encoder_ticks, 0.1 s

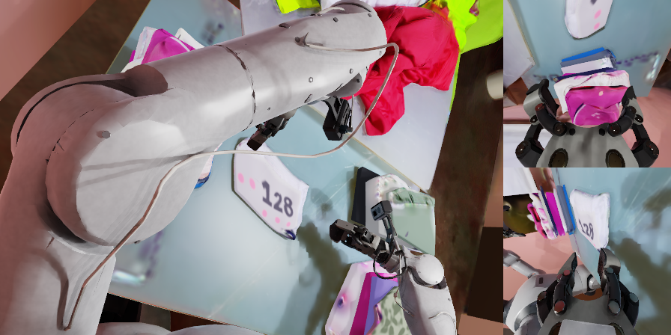R joints -40 -7 25 -73 60 -17 70, 381 -395 103, 29 82 -49, -16 -46 -87, 39. L joints -33 -83 22 -58 -26 -54 -72, 486 -8 273, -3 -20 -98, -99 15 0, 121. Camera 210 285 807, 28 -46 -84, 23 -82 52
1592,1974,2328,1213,2734,1855,2847,39,1668,1099,2303,1389,1753,1436,1234,121

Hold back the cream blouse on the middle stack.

done
